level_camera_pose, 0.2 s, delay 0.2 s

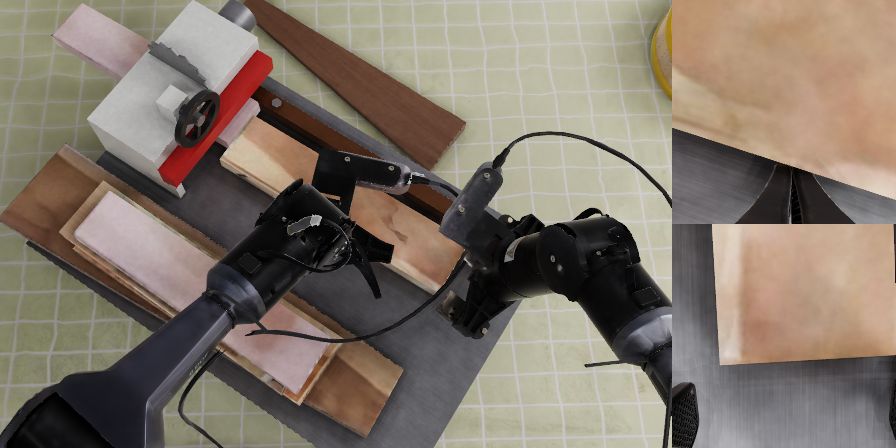R 145 813 242, -29 94 17, 57 3 82, 80. L -5 822 290, 9 96 26, 96 -2 -26, 0. Camera 934, 0 93 36, 100 0 0
R536703310471594517557503582080 L499705322509596526596498474000

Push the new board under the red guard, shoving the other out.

R538704310471594518557502582080 L501705326510596527596498473000
